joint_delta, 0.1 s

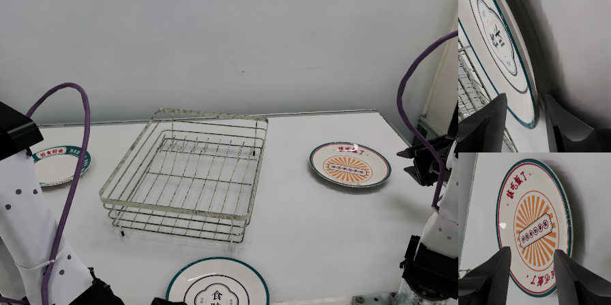R joints -38 80 22 30 -26 56, 325 -428 101, 89 -15 -43, -45 -33 -83, 33. L joints -131 80 10 -1 -52 25, 19 104 22, 48 -67 -56, -30 48 -83, 29. Camera -398 68 620, 83 -9 -54, -11 -99 1

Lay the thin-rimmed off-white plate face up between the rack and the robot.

R500500500500500500499 L453506521435486415504
